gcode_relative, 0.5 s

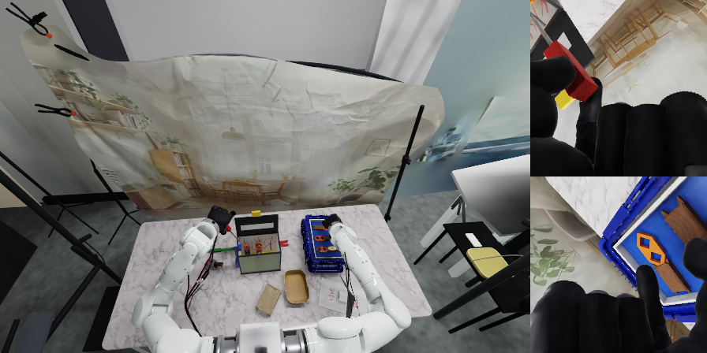R 551 -411 207, -1 -14 -99, -99 10 0, 34, tips -20 -134 199, -7 -172 193, -30 -137 94, -13 -136 82, 2 -128 80. L 490 129 430, 10 -10 -99, 98 -16 12, 16, tips -27 154 183, -18 166 177, -29 139 86, -18 136 76, 1 131 70. Camera -122 -17 1337, 70 -4 -71, -8 -100 -2

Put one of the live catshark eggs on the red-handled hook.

T1 G91 G1 X1.3 Y-4.0 Z-5.3 A-0.5 B-0.2 C0.0 S37.7
T2 G91 G1 X0.0 Y0.0 Z0.0 A0.0 B0.0 C0.0 S0.0
